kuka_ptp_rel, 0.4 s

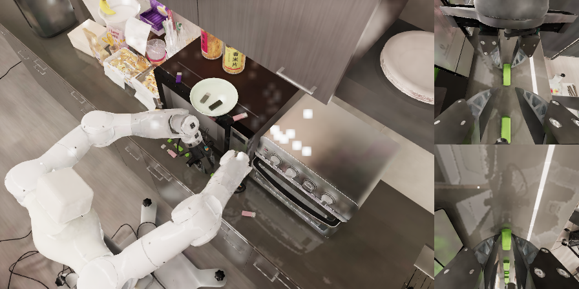R joints 20 -73 -60 -61 -106 -4 -53, 529 -117 16, 0 31 -95, -100 -2 -1, 17. L joints 8 -75 -2 -56 -34 34 -61, 527 -60 40, 1 -50 -87, -100 -3 1, 32. Camera 123 -486 1242, 37 35 -86, 69 -72 0

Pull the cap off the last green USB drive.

R: PTP_REL {A1 -0.02, A2 0.02, A3 -0.01, A4 -0.01, A5 -0.01, A6 -0.05, A7 0.06}
R: GRIP(0.0)
L: PTP_REL {A1 2.11, A2 -3.59, A3 0.47, A4 3.50, A5 0.53, A6 -1.11, A7 2.17}
L: GRIP(32.9)
